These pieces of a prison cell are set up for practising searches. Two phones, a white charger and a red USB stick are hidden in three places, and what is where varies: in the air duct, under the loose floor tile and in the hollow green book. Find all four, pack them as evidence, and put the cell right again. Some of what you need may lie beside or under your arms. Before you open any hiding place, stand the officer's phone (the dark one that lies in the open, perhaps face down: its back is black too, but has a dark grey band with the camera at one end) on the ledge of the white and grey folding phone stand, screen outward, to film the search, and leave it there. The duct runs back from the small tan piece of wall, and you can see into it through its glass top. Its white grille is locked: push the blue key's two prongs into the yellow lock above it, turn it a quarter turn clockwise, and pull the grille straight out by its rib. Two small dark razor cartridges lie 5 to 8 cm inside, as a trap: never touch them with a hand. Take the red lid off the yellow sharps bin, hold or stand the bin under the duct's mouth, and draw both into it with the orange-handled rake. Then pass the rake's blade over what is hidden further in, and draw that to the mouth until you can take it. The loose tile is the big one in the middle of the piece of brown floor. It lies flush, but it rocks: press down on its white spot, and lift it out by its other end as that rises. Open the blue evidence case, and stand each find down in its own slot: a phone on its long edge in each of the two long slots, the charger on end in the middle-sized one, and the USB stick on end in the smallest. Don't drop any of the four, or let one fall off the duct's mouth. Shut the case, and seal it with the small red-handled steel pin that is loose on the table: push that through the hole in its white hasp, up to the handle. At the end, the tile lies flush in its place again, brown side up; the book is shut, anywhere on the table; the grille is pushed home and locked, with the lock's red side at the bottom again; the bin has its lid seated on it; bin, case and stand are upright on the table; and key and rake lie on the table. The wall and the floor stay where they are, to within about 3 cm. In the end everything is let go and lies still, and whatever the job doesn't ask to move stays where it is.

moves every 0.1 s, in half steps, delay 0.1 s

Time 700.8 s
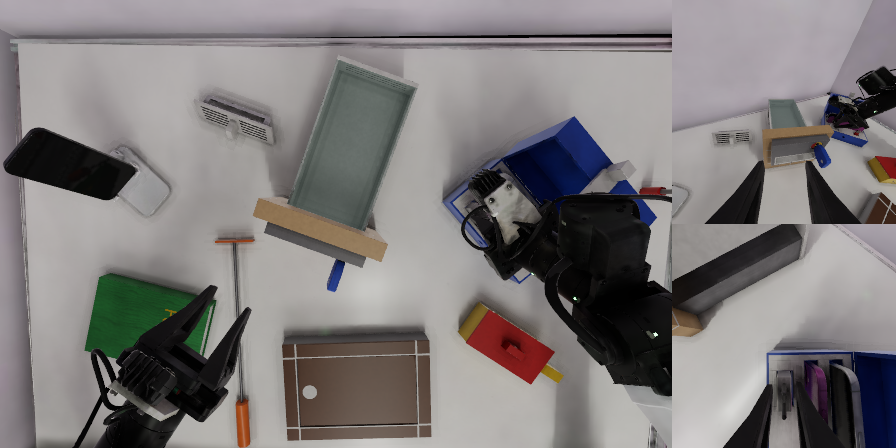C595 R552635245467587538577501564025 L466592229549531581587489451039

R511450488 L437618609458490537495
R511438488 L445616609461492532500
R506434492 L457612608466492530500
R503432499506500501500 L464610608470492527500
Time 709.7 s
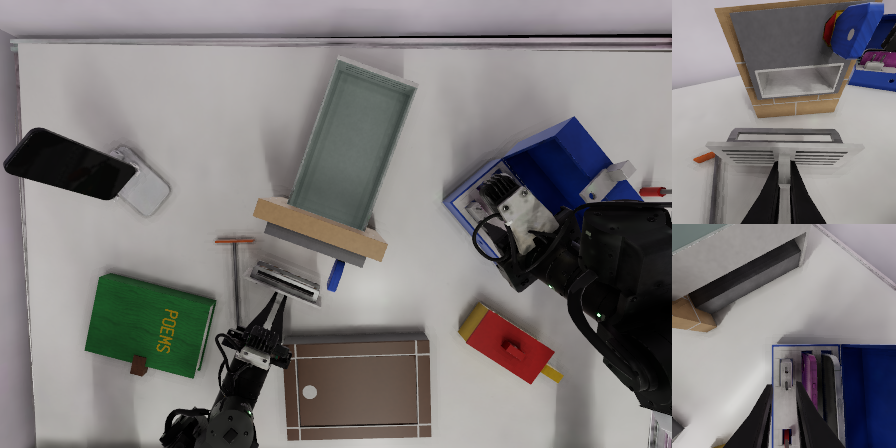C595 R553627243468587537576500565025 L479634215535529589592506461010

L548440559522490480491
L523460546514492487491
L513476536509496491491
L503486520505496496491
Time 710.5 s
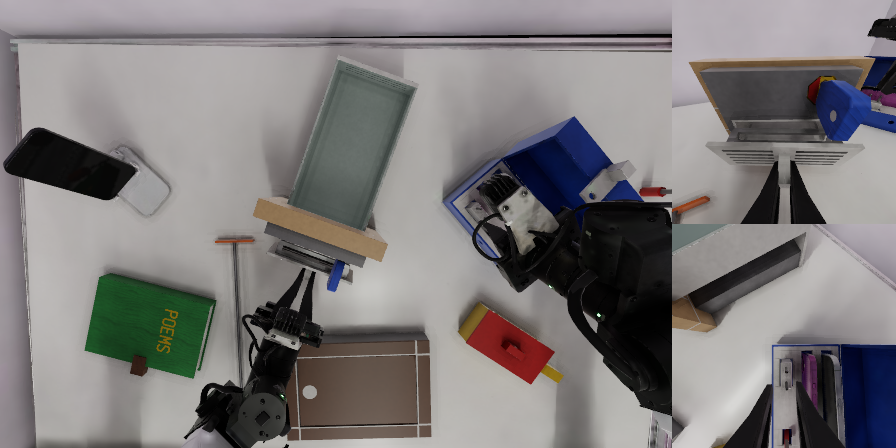C595 R553627243468587537576500565025 L487628225534519592594502465010

L497490501
L497490501
L497490501
L497490501
L498490499
L500490500
L500490500
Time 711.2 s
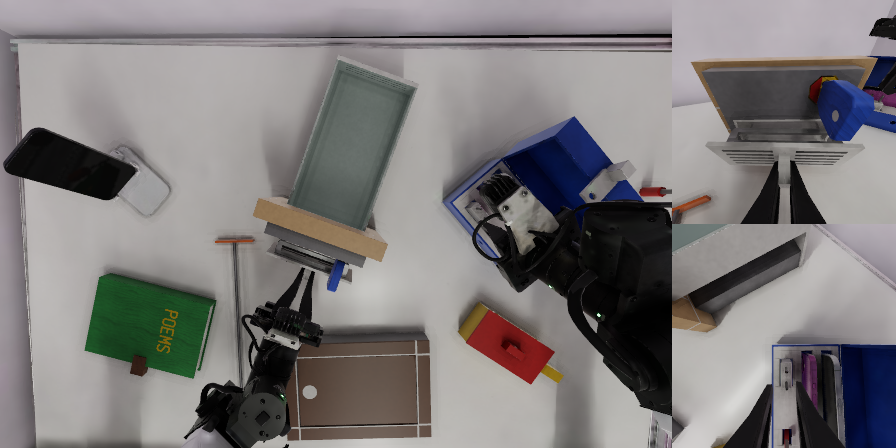C595 R553627243468587537576500565025 L487628225533519592594502466010

L500490500
L501492498
L501492498
L501494498
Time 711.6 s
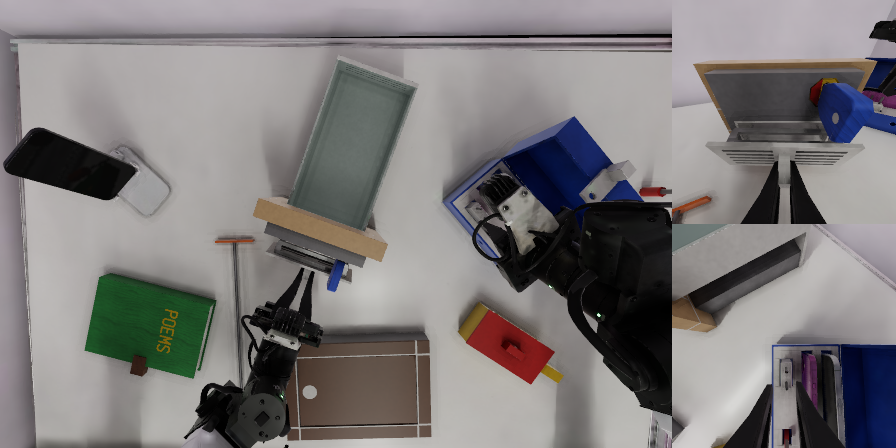C595 R553627243468587537576500565025 L487628225533518593594502466010

L501496498
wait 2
L502498505
L503498511501500498491
L507498517
L509496523
L509498523
L505508516
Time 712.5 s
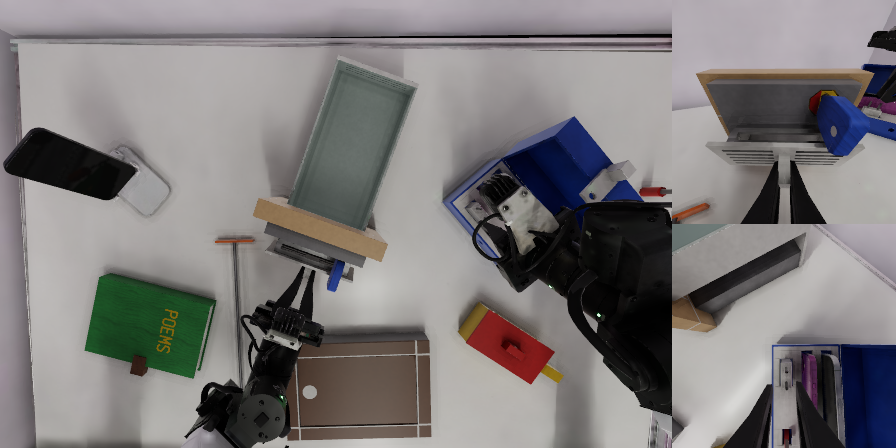C595 R553627243468587537576500565025 L487625227533515593594500466010

L504524509
L505532507
L505534507
L505538507496502503491
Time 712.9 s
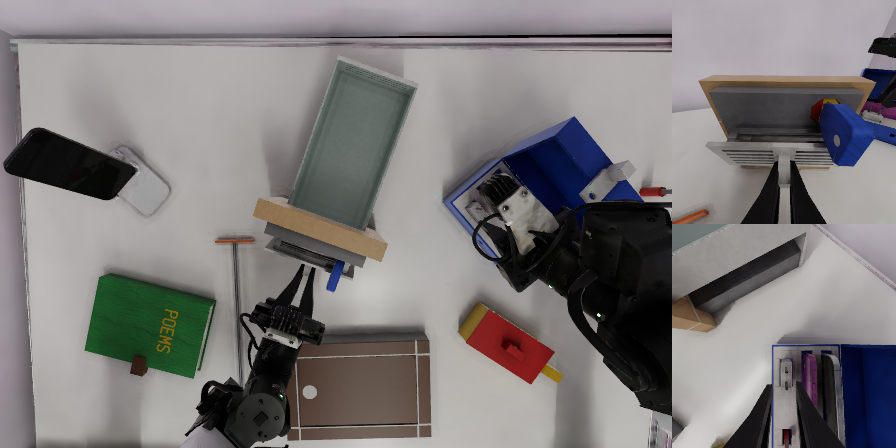C595 R553627243468587537576500565025 L487625227533516593594500467010

L505540507
L505534507
L505528507
L505520507
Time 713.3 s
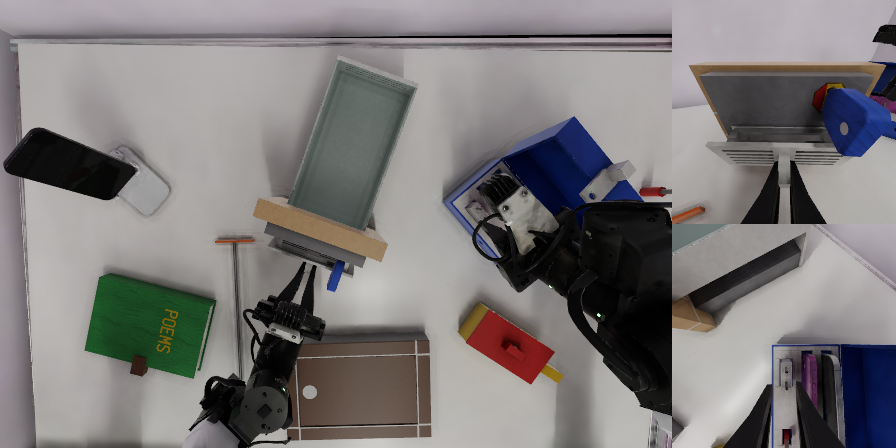C595 R553627243468587537576500565025 L487628227533517593594501467010

L505516507
L505516507
L503518506
L503514504
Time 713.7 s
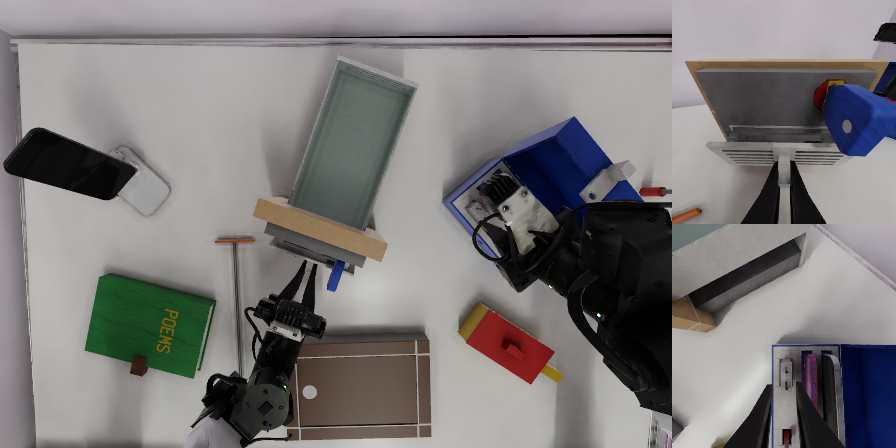C595 R553627243468587537576500565025 L488629228533516593594500467010

L499510502
L499510497
L499510497
L499510497
L499510497
L499510497
L499510497
L499510497
L499510497
L499510497
L500508500
L501506503
L502504505493500505491
L503502508486500506491
L503500508479500510491
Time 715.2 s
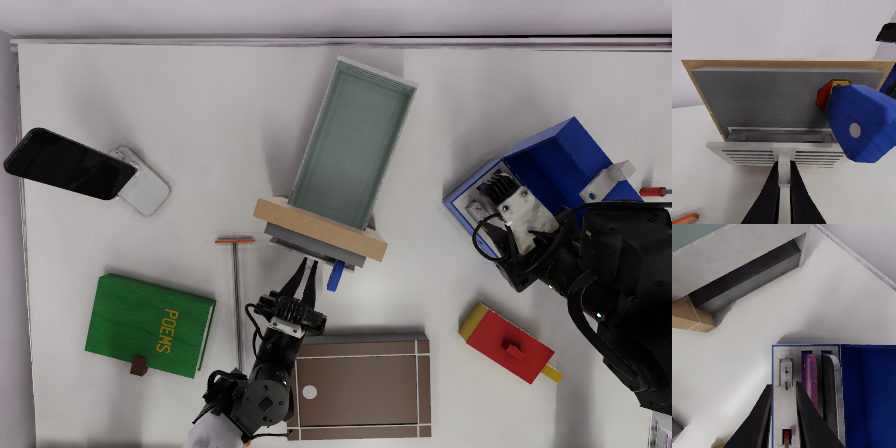C595 R553627243468587537576500565025 L488629229533516593594500467010

L502498505472500510491
L501498507471500512491
L501498507472500510491
L501498507477500509491
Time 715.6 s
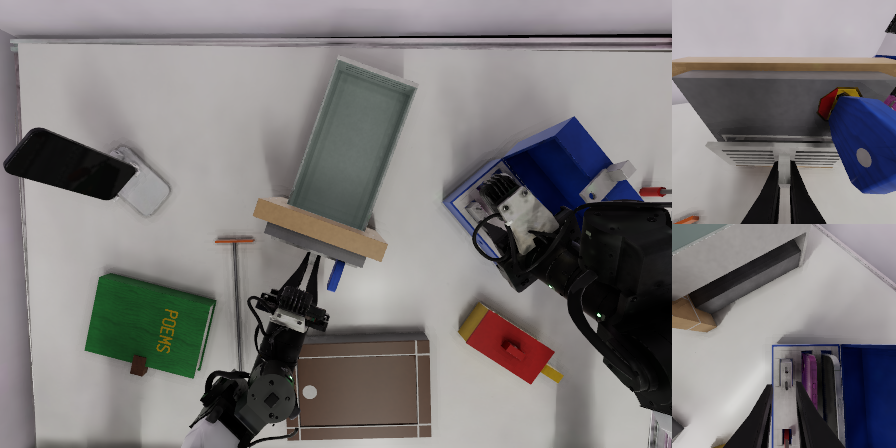C595 R553627243468587537576500565025 L489628231533525591594500466010

L499498506482500509491
L500500504487500507491
L498498504491500504491
L498498504494500503491
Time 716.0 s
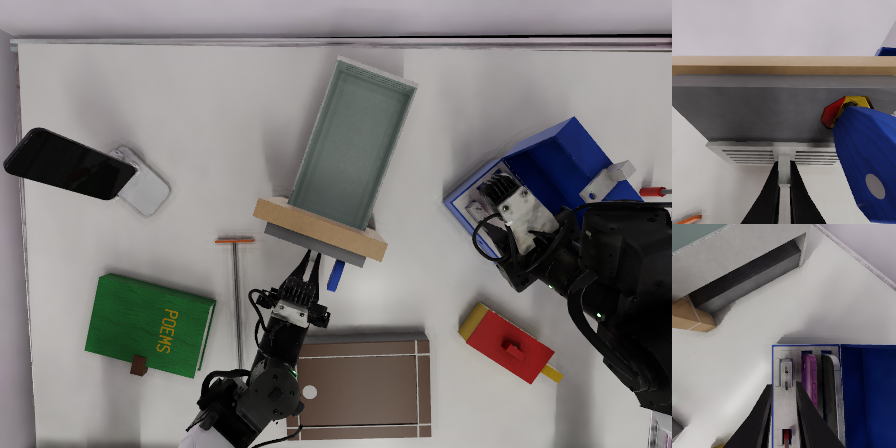C595 R553627243468587537576500565025 L489628231532530590594500466010

L498500504494498503491
L498500504494498503491
L498498504494498503491
L498500504494498503491
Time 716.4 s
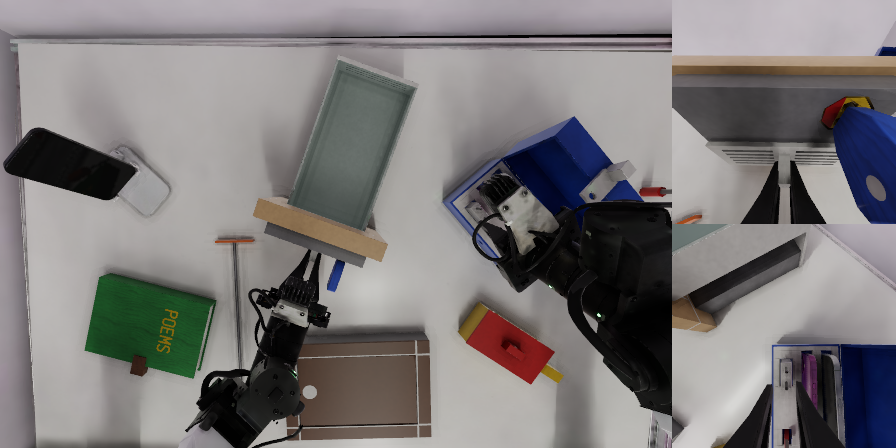C595 R553627243468587537576500565025 L489628231532530590594500466009

L498500504494498503491
L498500504494498503491
L498498504494500503491
L498498504
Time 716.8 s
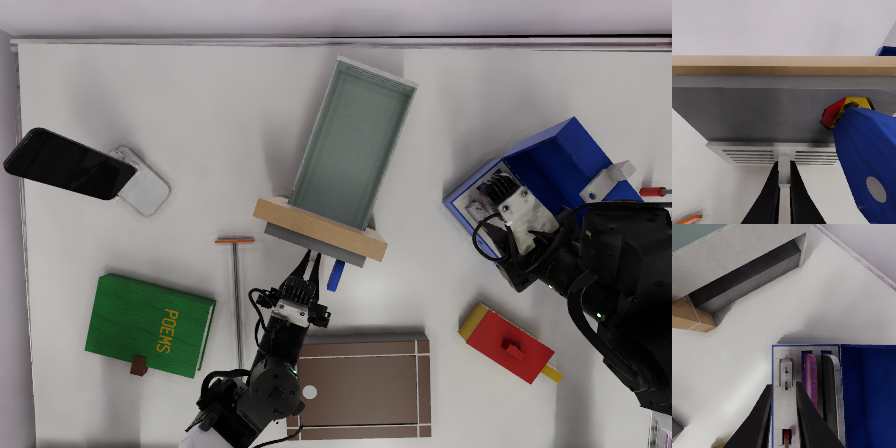C595 R553627243468587537576500565025 L489628231532531590594500466009

hold
hold
L498500504496498503525
L498500504496498503525
L498498504496498503523
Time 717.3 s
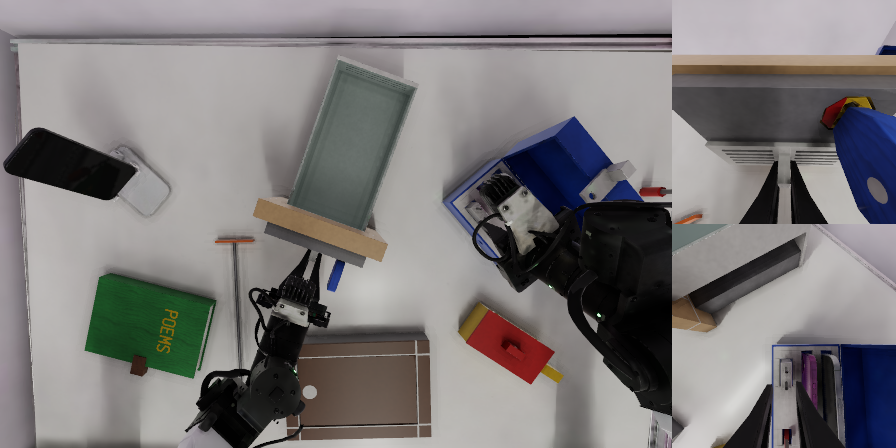C595 R553627243468587537576500565025 L489629231532533589594501466032

L501490503
L503484504
L503484504
L504484502
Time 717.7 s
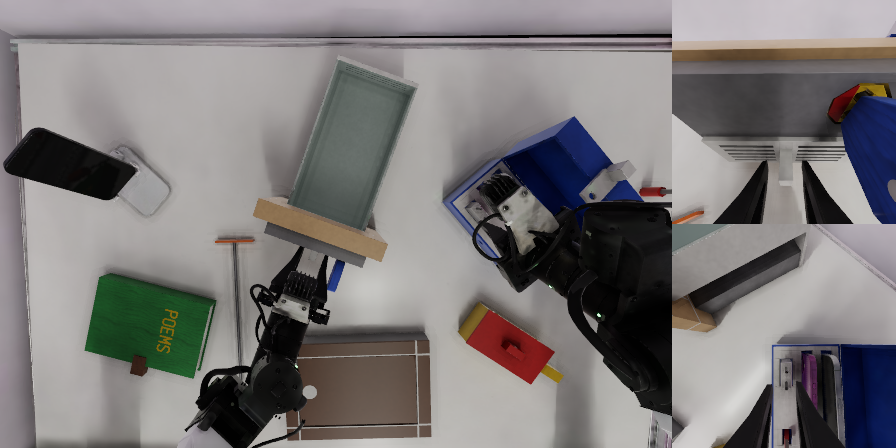C595 R553627243468587537576500565025 L489630231532535588594501466034

L504486505
L503488506
L504490509
L503494511
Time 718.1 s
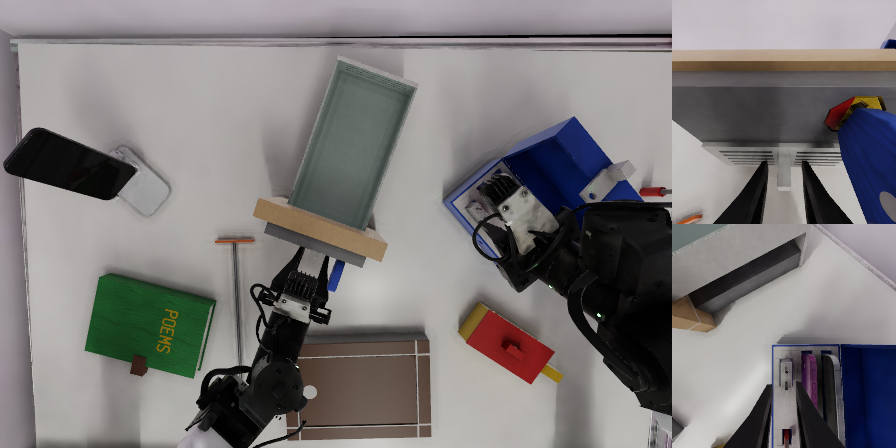C595 R553627243468587537576500565025 L489629232532534589594501466034

L502496510
L502494510
L502494510
L502494510
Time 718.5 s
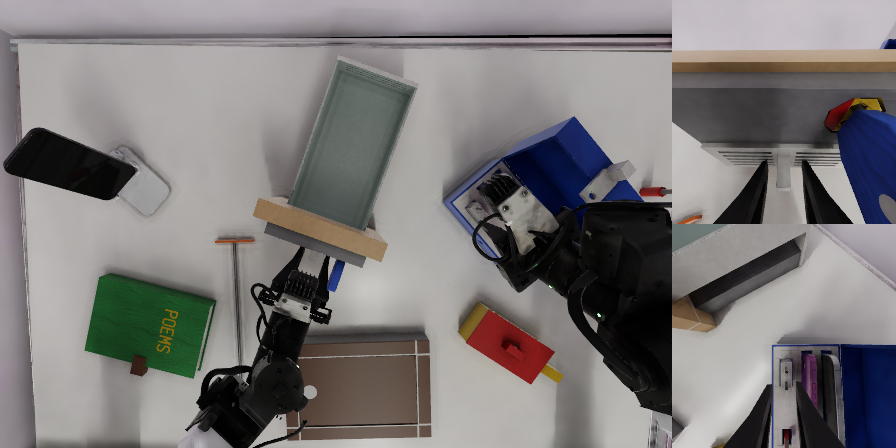C595 R553627243468587537576500565025 L489629232532534588594501466034

L502494510
L502494510
L502494510
L502494510
L502494510
L502494510
L502494510
L502494510
L502494510
L494484486
L488476462504500502500
L483462428509498523500
L477446400516496542500
L493430393524496558500
L499432398528496568500
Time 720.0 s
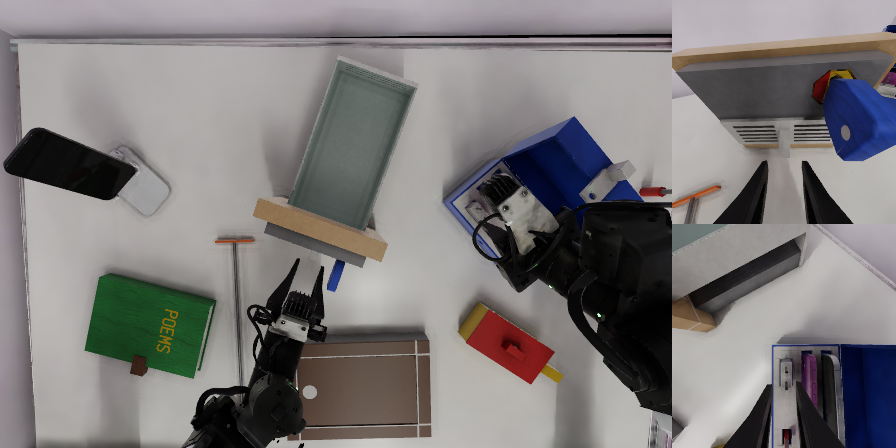C595 R553627243468587537576500565025 L489625221528535589593513466034

L491458421526492579506
L483482437525486587505
L483490451525486590505
L492482460526486588500
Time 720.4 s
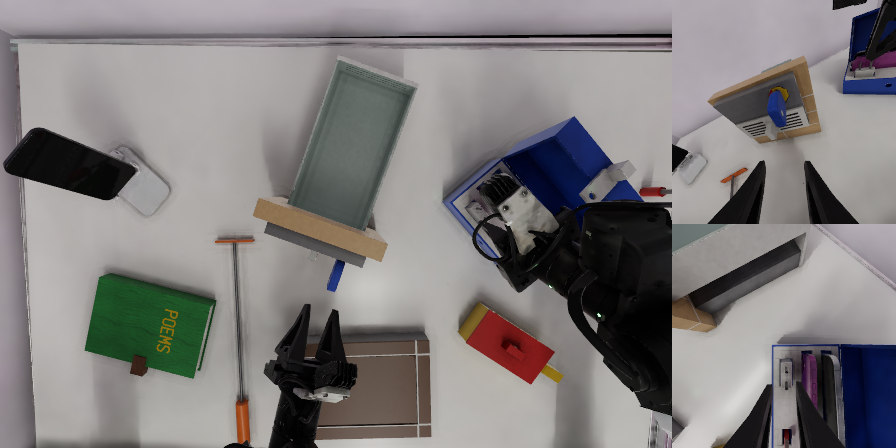C595 R553627243468587537576500565025 L491620209517532593583546469039

L502478470529488587500
L505488473526488588500
L506502480524488592500
L506504485524488592500
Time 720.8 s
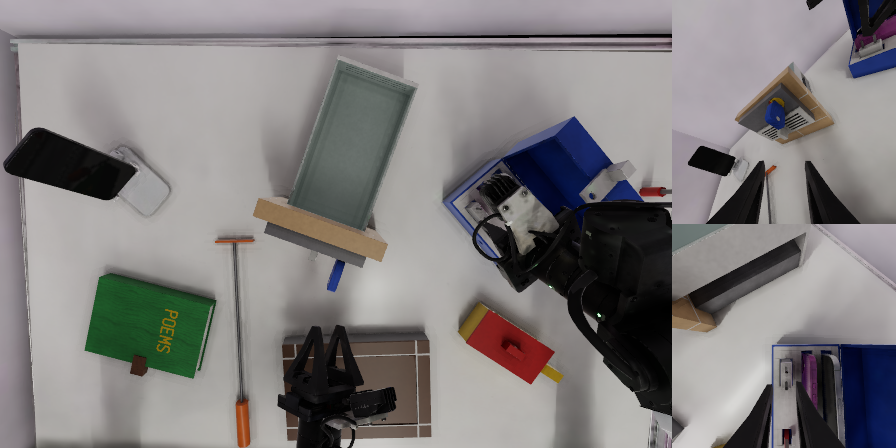C595 R553627243468587537576500565025 L495616206505523597562576479040

L507496499525488590506
L509486509526488584506
L510480521526490576505
L508478529525490569500
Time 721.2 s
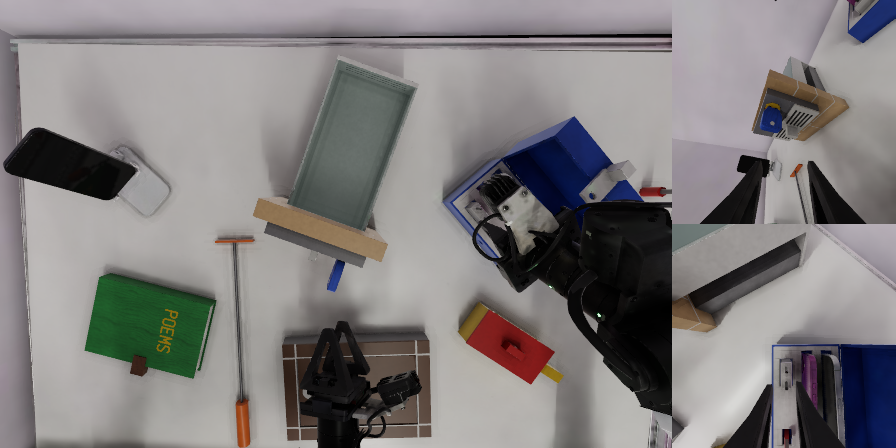C595 R553627243468587537576500565025 L497616207496512599528595490045

L503478538520492558500
L497478546517492549500
L489480546512492533500
L486486545509494523500
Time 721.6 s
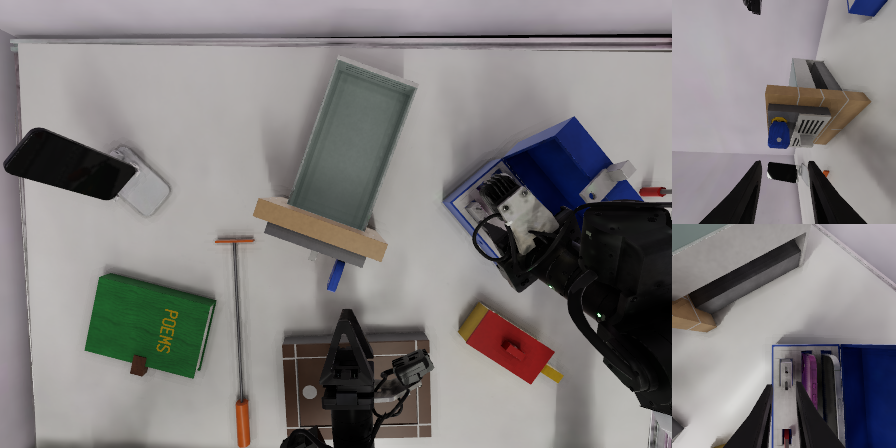C595 R553627243468587537576500565025 L499614213492502600505600498046

L491496527504496513500
L499502511502500510500
L504508502501502507500
L503510499
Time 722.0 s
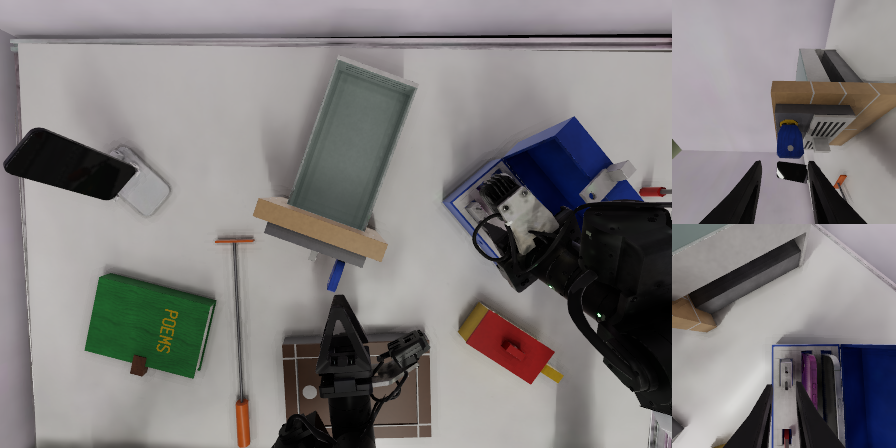C595 R553627243468587537576500565025 L497612216489500599501600500046

L503510499
L503512499
L503512499
L503510499
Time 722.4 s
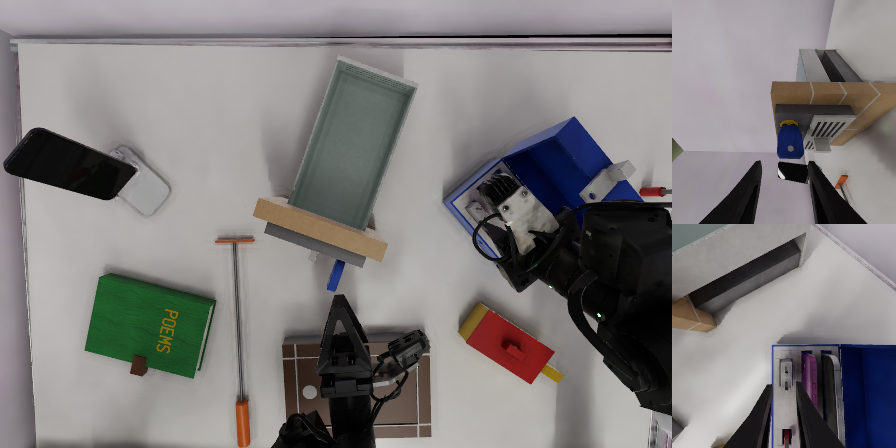C595 R553627243468587537576500565025 L498613216490500599500600500046

L500506500
hold
hold
hold
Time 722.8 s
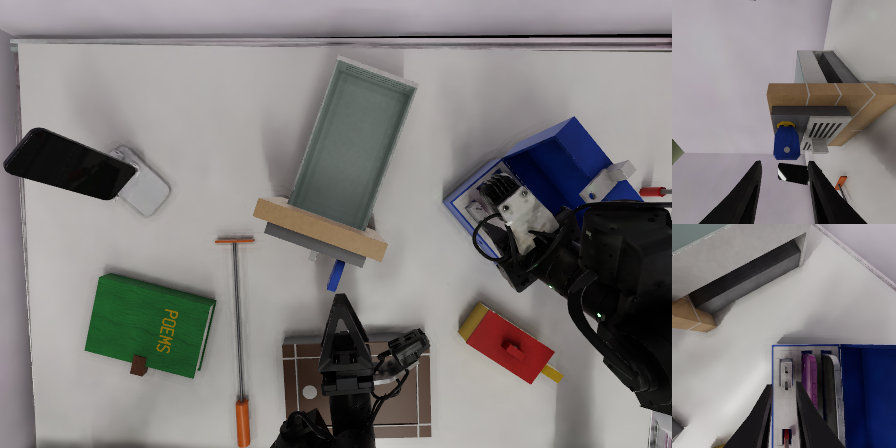C595 R553627243468587537576500565025 L498613216490499600499600501046

hold
L498502512
L497504523
L497504528
L497502532
L500498530
